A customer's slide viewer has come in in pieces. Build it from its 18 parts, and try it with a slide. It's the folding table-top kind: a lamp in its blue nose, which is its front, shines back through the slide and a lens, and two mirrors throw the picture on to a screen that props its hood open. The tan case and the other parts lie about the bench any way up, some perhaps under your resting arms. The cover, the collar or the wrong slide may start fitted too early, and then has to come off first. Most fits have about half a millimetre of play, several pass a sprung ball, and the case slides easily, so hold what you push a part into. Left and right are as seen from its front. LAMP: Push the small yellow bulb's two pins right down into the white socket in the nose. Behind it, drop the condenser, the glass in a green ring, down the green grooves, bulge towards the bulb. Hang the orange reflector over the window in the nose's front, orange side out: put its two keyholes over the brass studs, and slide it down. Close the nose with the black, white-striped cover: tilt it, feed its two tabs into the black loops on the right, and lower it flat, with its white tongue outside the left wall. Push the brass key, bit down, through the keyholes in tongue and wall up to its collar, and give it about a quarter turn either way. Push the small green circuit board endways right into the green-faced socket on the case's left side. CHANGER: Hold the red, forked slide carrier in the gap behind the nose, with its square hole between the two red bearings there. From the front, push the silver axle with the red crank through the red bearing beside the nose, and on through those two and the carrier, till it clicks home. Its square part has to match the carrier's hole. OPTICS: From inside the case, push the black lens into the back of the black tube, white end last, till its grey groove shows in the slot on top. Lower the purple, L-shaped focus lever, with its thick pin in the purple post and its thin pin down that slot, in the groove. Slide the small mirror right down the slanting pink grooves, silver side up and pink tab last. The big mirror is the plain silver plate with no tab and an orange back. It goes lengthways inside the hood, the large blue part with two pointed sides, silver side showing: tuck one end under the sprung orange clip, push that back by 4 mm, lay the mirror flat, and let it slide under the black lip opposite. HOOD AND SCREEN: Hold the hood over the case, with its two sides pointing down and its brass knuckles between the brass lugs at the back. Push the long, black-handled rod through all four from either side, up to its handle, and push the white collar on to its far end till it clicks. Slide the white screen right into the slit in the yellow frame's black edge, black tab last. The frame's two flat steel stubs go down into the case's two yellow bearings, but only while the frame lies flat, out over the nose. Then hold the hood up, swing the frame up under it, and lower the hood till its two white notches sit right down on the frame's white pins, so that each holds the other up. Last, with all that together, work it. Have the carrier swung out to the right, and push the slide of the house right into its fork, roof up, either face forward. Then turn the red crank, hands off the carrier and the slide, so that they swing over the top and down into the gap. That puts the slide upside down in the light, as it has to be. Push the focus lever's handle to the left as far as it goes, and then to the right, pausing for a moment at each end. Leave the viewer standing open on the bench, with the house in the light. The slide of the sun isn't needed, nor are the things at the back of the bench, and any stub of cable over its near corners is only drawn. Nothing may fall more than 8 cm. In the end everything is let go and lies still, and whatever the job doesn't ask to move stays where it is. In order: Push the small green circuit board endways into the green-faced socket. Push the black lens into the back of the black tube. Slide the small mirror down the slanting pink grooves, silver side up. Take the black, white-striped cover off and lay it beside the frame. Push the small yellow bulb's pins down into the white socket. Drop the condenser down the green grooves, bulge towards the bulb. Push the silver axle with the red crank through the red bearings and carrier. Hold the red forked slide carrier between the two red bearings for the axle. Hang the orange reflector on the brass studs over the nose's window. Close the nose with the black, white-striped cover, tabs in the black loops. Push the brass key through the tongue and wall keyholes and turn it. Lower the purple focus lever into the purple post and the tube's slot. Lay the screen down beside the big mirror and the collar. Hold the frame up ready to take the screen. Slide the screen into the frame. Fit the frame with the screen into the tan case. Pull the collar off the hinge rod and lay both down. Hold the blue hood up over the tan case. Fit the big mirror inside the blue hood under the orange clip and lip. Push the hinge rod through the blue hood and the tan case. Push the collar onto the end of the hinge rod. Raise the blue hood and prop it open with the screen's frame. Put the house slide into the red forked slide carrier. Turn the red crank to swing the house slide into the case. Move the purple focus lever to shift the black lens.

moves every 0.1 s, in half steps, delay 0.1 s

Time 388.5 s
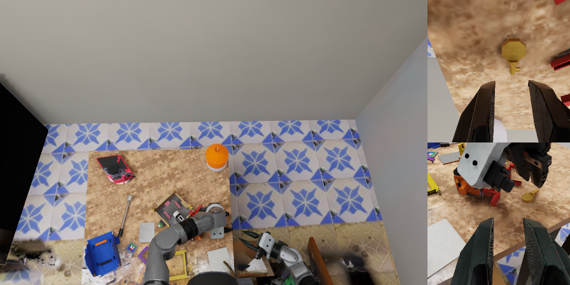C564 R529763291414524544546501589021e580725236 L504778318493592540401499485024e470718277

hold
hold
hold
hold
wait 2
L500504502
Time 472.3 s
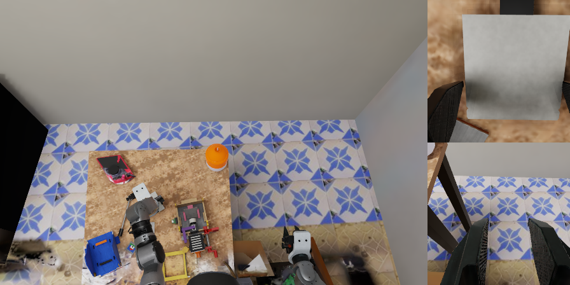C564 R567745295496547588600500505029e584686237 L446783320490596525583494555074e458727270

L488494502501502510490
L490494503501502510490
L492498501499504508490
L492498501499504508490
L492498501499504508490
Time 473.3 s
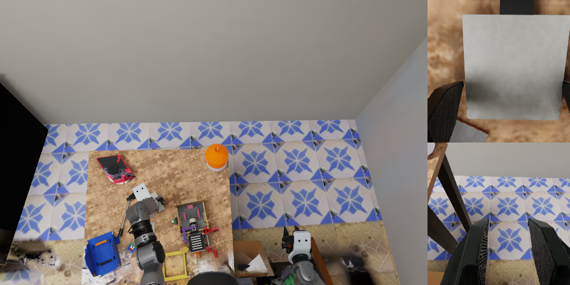C564 R567745295496547588600500505029e584686237 L446783320490596525583494555074e458727270

L488496500499504508490
L492496503501504508490
L490496503501504508490
L494496501499502506490
L498500500500500502490
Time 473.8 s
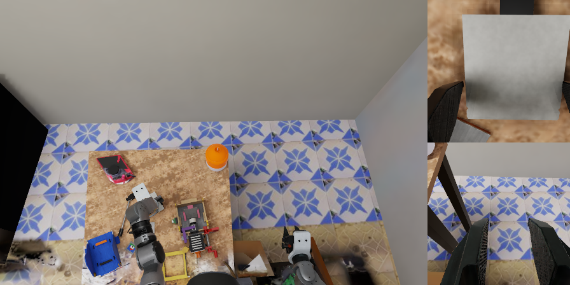C564 R567745295496547588600500505029e584686237 L445783320490596525583495555074e458727270

hold
L496498501
L494498501499504506490
L494498501499504506490
L494498501499504508490
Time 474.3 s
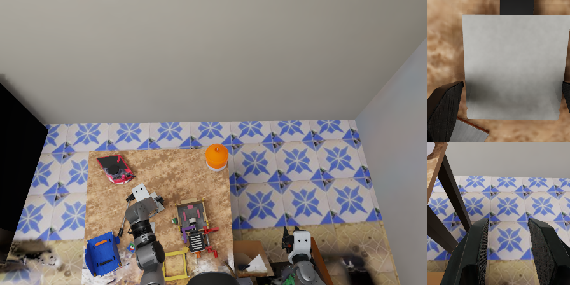C564 R567745295496547588600500505029e584686237 L446783319491597524583494556074e458727270

L492494503501502508490
L492494503501502508490
L493494505501504508490
L494498501499504506490
L496498501499504506490
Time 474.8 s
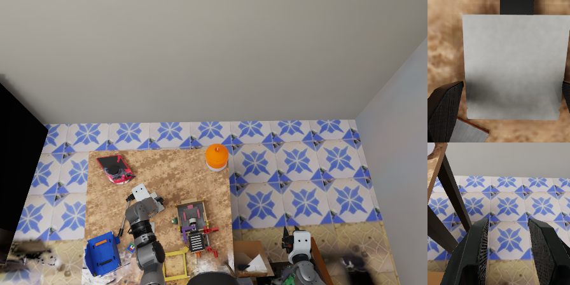C564 R567745295496547588600500505029e584686237 L445783319491597524582494556074e458727270

L492496501499504508490
L492494503501504508490
L492494503501504508490
L491494505501504508490
L493498503499504508490
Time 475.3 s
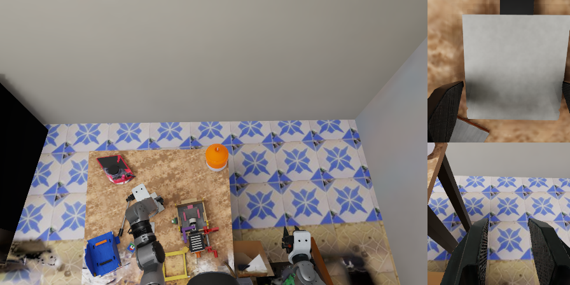C564 R567745295496547588600500505029e584686237 L445783319491597524583494556074e458727270

L494498501499504508490
L492496503501502508490
L489494504501502508490
L492494503501504508490
L492496501499504506490
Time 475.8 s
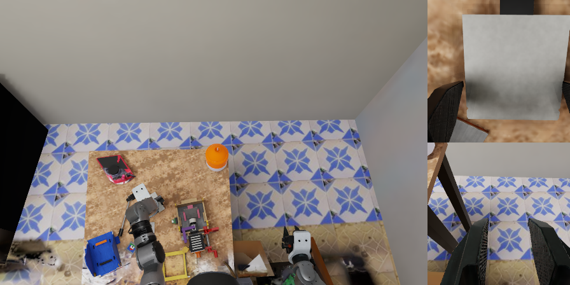C564 R567745295496547588600500505029e584686237 L446783319491597524583494556074e458727270

L492496503501504508490
L492498501499504508490
L492496503501502508490
L492496501499504508490
L493496503501504508490
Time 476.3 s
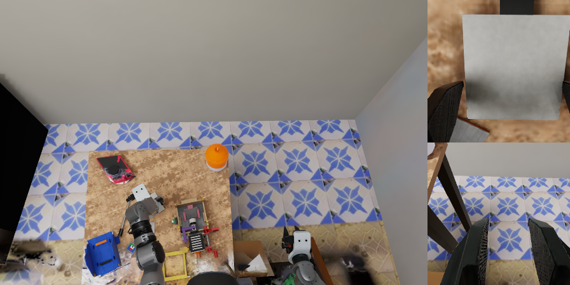C564 R567745295496547588600500505029e584686237 L446783319491597524583494556074e458727270

L494498501499504506490
L492496503501502508490
L492498501499504508490
L492494503501504508490
L492496501499504506490
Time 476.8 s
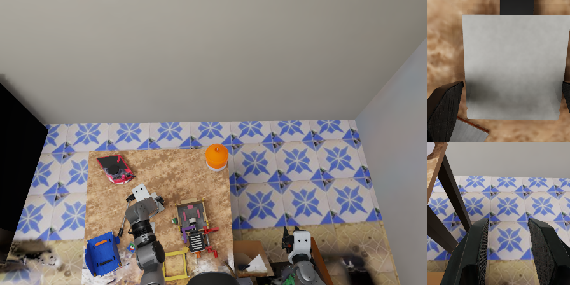C564 R567745295496547588600500505029e584686237 L446783319491597524583494556074e458727270

L492494503501502508490
L492496501499502508490
L493496503501504508490
L493496503501504506490
L492500503499506508490
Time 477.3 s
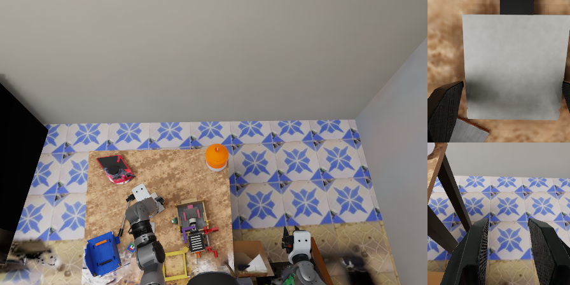C564 R567745295496547588600500505029e584686237 L446783319491597524583494556074e458727270

L488504502498506512490
L482508501498508514490
L481506505500506514490
L481506503498506514490
L485506506498506512490
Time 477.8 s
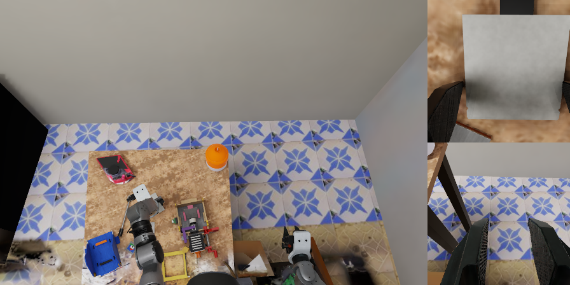C564 R567745295496547588600500505029e584686237 L445785319490597524584495554074e457726270

L486502502498504512490
L486502500499504510490
L488500498499504510490
L490500499499504508490
L490500497499504508490
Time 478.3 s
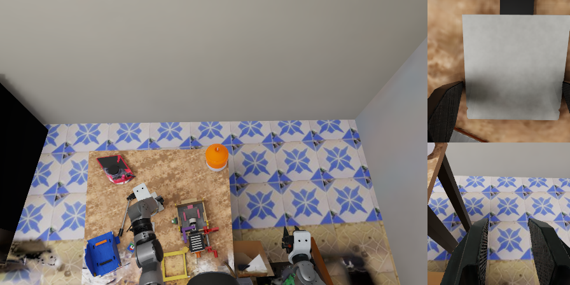C564 R567745295496547588600500505029e584686237 L445785320489596524584496554074e457725271

L490500497499504508490
L490500499499504508490
L492500499497504508490
L490500499497504508490
L492500497499504508490
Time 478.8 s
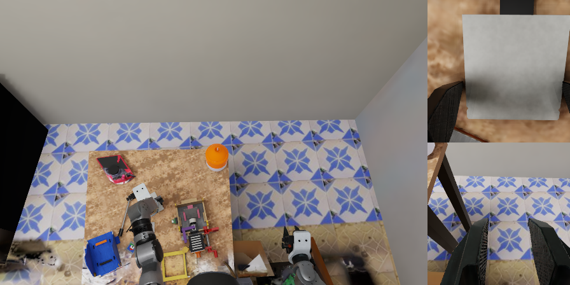C564 R567745295496547588600500505029e584686237 L444785320489596524584496554074e457725271

L492500497499504508490
L492500499499504508490
L492500499497504508490
L492500499497504508490
L490500497499504508490
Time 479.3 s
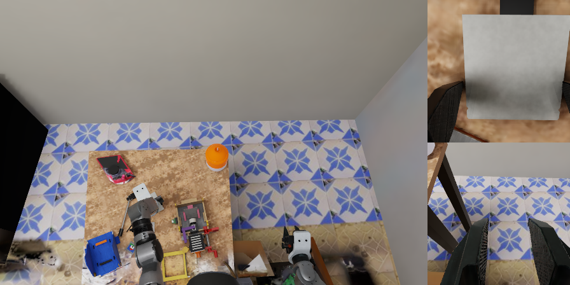C564 R567745295496547588600500505029e584686237 L444786320488596524584497554074e457725271

L492500497499504508490
L492498499499504508490
L492500499497504508490
L492500499499504508490
L490500499499504508490
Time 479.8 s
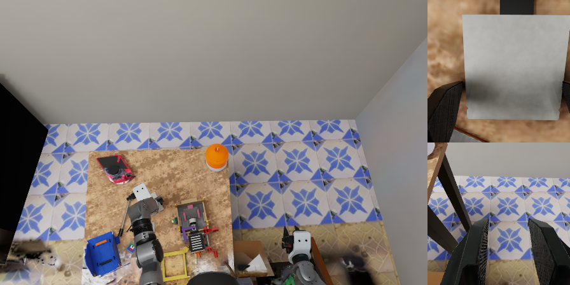C564 R567745295496547588600500505029e584686237 L444786320488596524584497554074e457725271

L492500499499504508490
L492500499499504508490
L492500499499504508490
L492500499499504506490
L492500499499504508490
L492500499497504508514
L490500497497504508509
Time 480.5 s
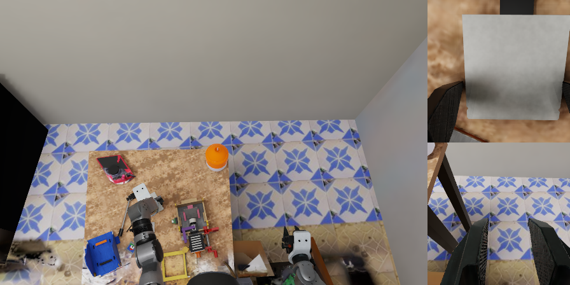C564 R567745295496547588600500505029e584686237 L444786320488596524584497554074e457725271

L492500497497504508507
L488500496499504508500
L488500498499504508500
L490500499499504508500
L492490497499502508500
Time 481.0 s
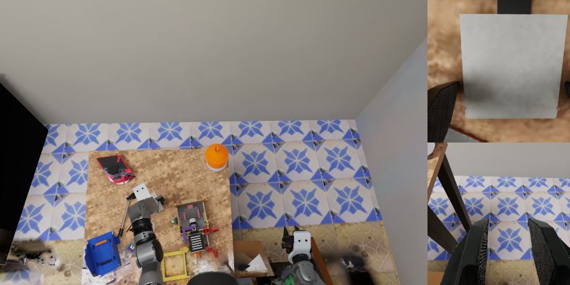C564 R567745295496547588600500505029e584686237 L445786320489596524584496554081e457725271

L497478495501500506500
L497464492503500507500
L501454490507502505500
L486460486526500514500
L472470484547500521500
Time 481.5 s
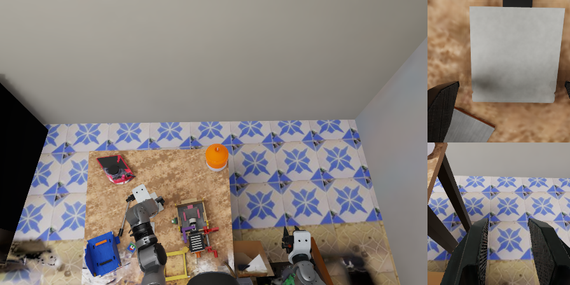C564 R567745295496547588600500505029e584686237 L445782318487596526583496555081e459731267

L464466495562512531460
L470450514569526536460
L497444524563546538460
L513446520555558536476
L532454513543568535489
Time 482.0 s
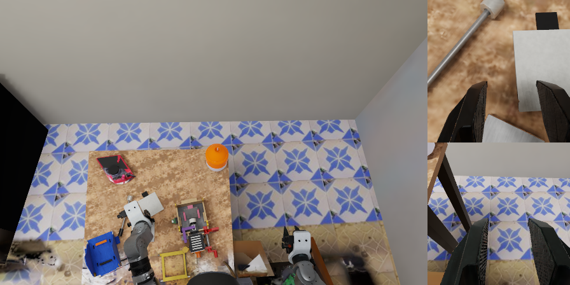C564 R567745295496547588600500505029e584686237 L436778314476575562590493544032e455744245

L542464502534572533500
L553474494522576529500
L557482484514578528500
L561494472506578525500
L562502465500578524500
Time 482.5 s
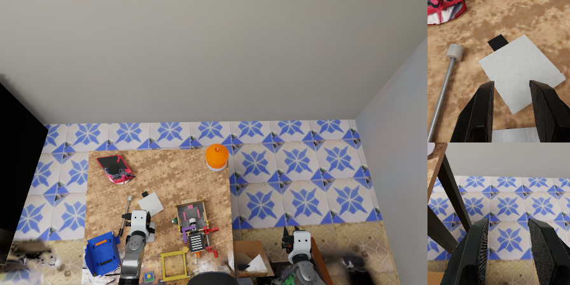C564 R567745295496547588600500505029e584686237 L442772313501558582599509493025e442739231

L563510455493578521500
L560514446487576522500
L556522435481574521500
L553526429477574521500
L548528422471574518500
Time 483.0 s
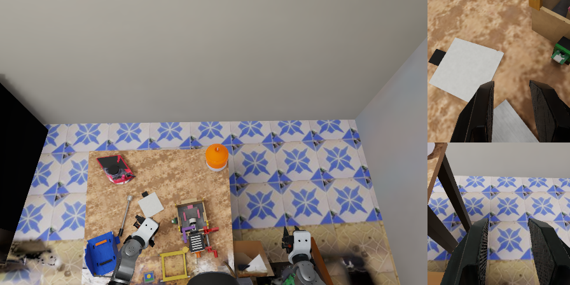C564 R567745295496547588600500505029e584686237 L454772304535565567578519441025e433730228

L545530416467572519500
L537530412465568519500
L530532405465566519500
L525526411467558515500
L518522416469548516500
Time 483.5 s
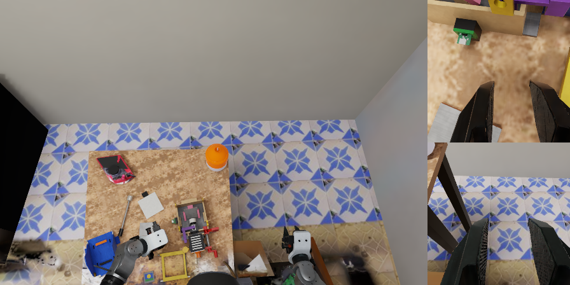C564 R567745295496547588600500505029e584686237 L463776288551581528536509407025e428723232

L512518433478534511500
L506514446484524510500e499498494
L501512466491512507500
L497508479495506505500
L494506489
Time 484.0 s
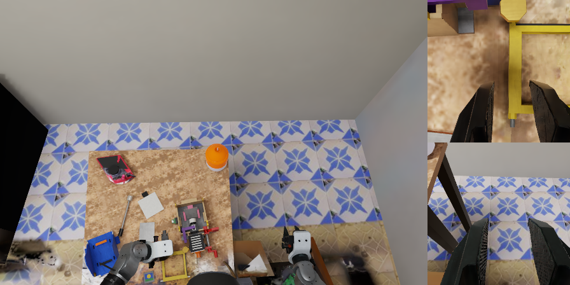C564 R567745295496547588600500505029e584686237 L466778278551586508516499401025e427721233

L495506491
L495508491
L495508491
L495508491
L496508489
L495508491
L495506491
L496506489
L495506491
L495506491
L495508491
L495508491
L495508491
L495508491
L495508491
L497506492
L499504494
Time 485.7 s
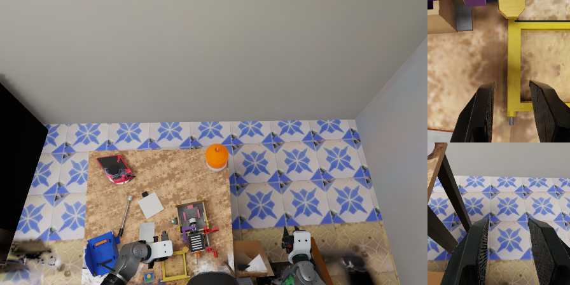C564 R567745295496547588600500505029e584686237 L466778278550586508516499401025e427721233

L499502496
L499502496
L499502496
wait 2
L500506498
L502510498
L504514499498500498500
L504510501
L504510503
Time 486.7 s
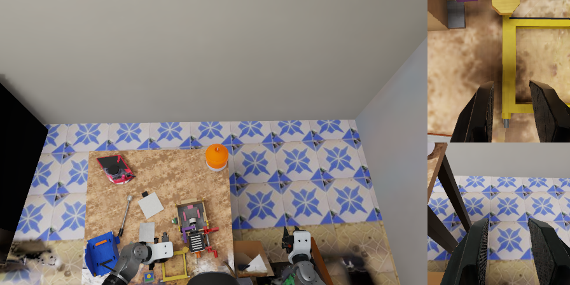C564 R567745295496547588600500505029e584686237 L466780277550586506516498401025e428722233

L506510503
L508512501
L506510501498498500500
L506510501
L506510503
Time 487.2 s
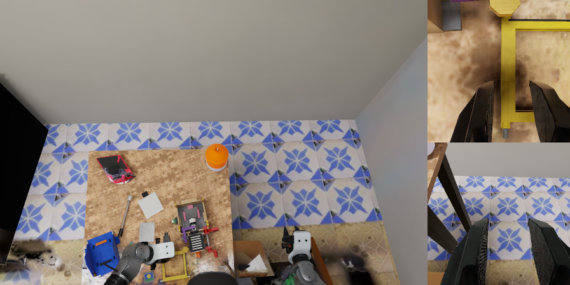C564 R567745295496547588600500505029e584686237 L467782276551586506516497401025e429724233

L506512503
L506512503
L506512503
L506512503
L506512503
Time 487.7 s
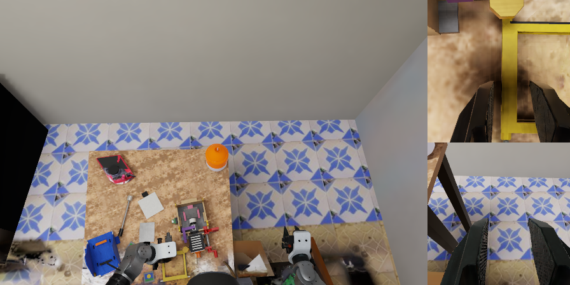C564 R567745295496547588600500505029e584686237 L469784277551586505516497401025e430725234

L504510503
L504506501
hold
L502502500502500500474
L502502500502500500474
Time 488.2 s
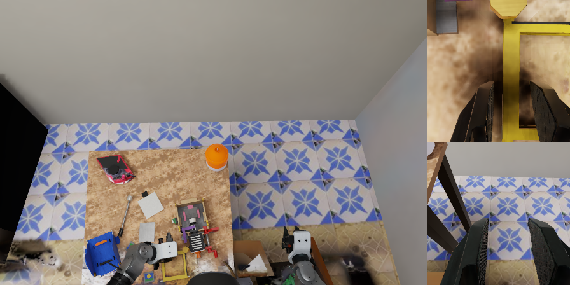C564 R567745295496547588600500505029e584686237 L469786277551586506517497401019e430726234

L503502496498502500487
L503502496498502500489
L503502496498502500489
L502502498498500500489
hold
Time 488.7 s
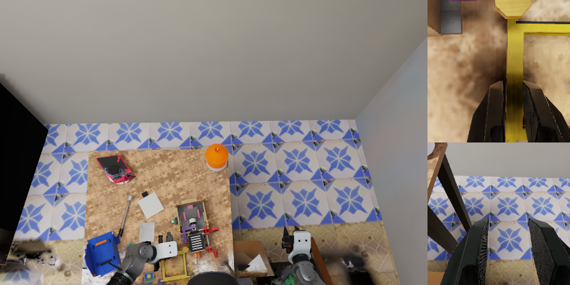C564 R567745295496547588600500505029e584686237 L469786278550586507516498401011e430726234

L503502496
L503502496
hold
hold
L502502498
hold
L503502496
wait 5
L485494494500500502490
L467486489499502504490
L455470487
L454456495
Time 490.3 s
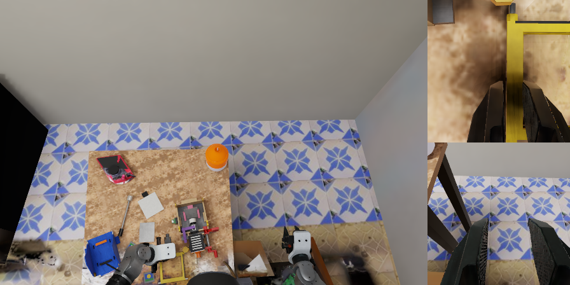C564 R567745295496547588600500505029e584686237 L466785275548588505516497401011e429724233

L479436505
L496426512507500495490
L515416524508494489490
L524414532508488485490
L548414562515472470490
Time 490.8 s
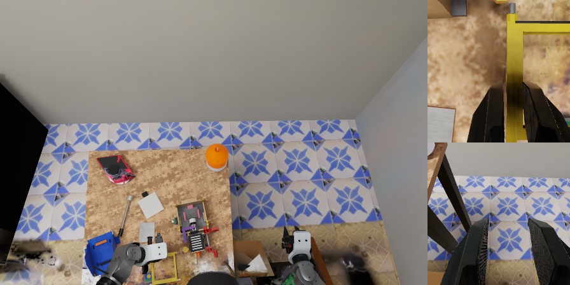C564 R567745295496547588600500505029e584686237 L462773276550587507517498402011e426717231

L565418582518460460490
L576426602517450450490
L573434606511446449490
L571446605503442450490
L567454607497440453490e568582562
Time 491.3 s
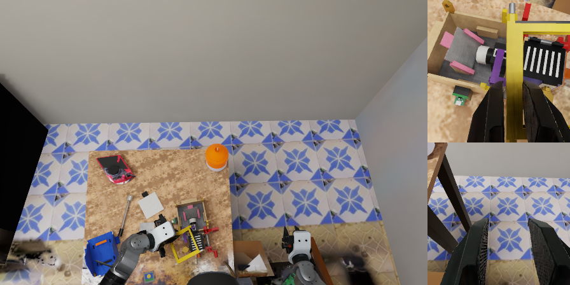C564 R567745295496547588600500505029e584686237 L478758294568565534547497412011e431725237

L570474601486438460490e590580574
L573488598477438464490
L577516580462440480490
L586538563453446489490
R485492508496492499492 L576562533450460507490
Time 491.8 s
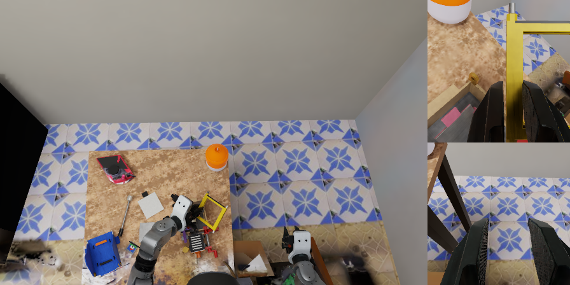C564 R567745295496547588600500505029e584686237 L497754315563553557577469444011e453740252

R469486516494484501492 L565576514453470517490
R433506529485462508495 L540576502467482521490
R406534537478446515500 L528570500479488519490
R395550541473448530500 L514550502492496513490
R399552540471458544500 L518534505499500506490
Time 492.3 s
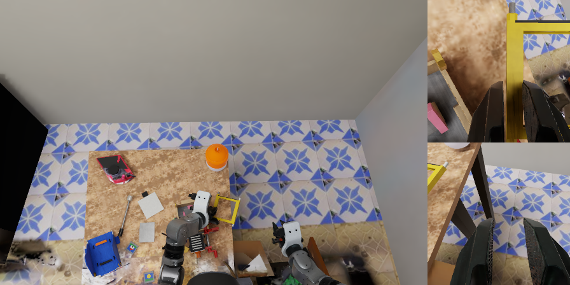C564 R555748300472553580596509528022e584688240 L507770317546574549589465471011e472741258

R416538536471480560500 L516512504
R430522534472496567500 L511500506506502501490
R453506533473512571500 L509490505506502501490e489498504
R461500531475518573500 L509490505506504501490e489496506
R473470549487526575500 L518486505505506497490
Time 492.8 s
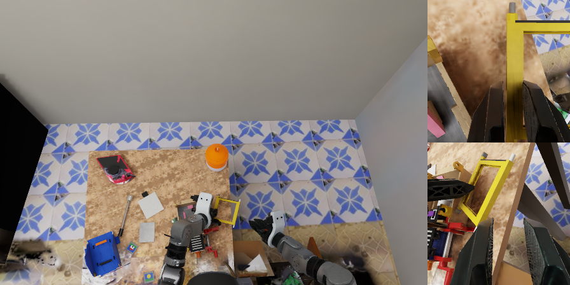C564 R538761302440553561578557526022e583702250 L507775317542576549591467473011e472741257

R477438573501532579500 L518484505505504497490
R499458564500534569500 L517482507505504497490
R503482549498530558500 L515482506507504497490
R502504531496520540500 L517482507507504497490
R499514518498512526500 L517482507507504497490
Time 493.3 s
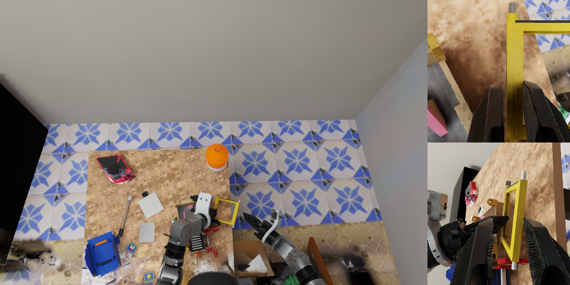C564 R533760309434526571541591505022e578726240 L507776317542577548591468473011e471741257

R502508512503506510500e478526497 L515482506505504497490
R497498508503502505500e484518498 L516484504505504497490
R499490506 L516484504505504497490
R503490507 L517482507507504497490
R499490504 L517482507507504497490
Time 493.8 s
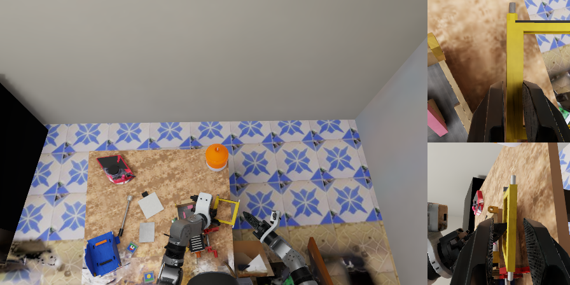C564 R533763311436522573535594502022e575732239 L507776316542577548591468473011e471741257

R499490504 L515482506507504497490
R499490504 L515482506505504497490
R499490504 L515482506505504497490
R499490504 L515484506505504497490
R499490504 L517484507507504497490
R499488504 L517482507507504497490
R497490504 L517482507507504497490
R497492504 L516484504505504497490
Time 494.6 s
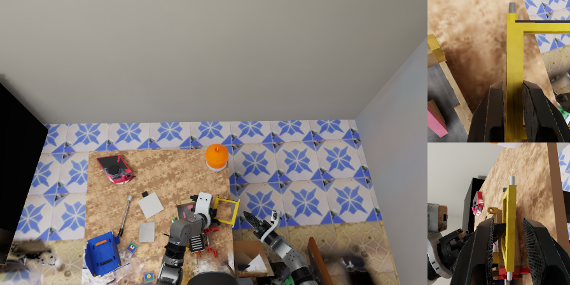C564 R533763311436522574535594502022e575732239 L507776317542577549591468473011e471741257

R496494501 L516484504505504497490
R498494502 L516484504505504497490
R498494502 L516484504505504497490
R498494502 L518484505507504497490
R498494502 L514484504505504497490
R498494502 L509488505
R498494502 L508490503
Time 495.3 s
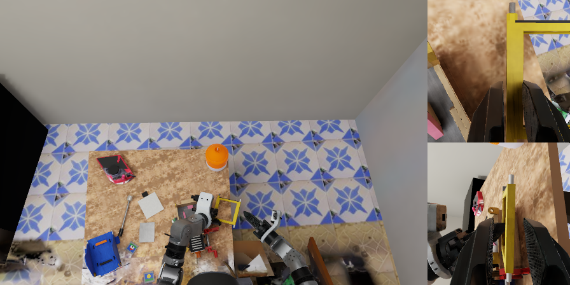C564 R533762311436522574535594503022e575731239 L508775317543576549590467472011e471741257

R498494502 L506492503
R498496502 L506494503
L506494503
L506494503
L506494503
L506494503
L504494503
